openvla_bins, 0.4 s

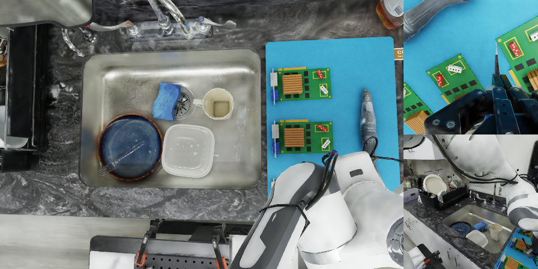R 297 97 742, 8 -12 99, -49 86 14, 4. Camera 865, -13 -8 -99

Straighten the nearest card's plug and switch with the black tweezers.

123 123 135 102 168 98 0
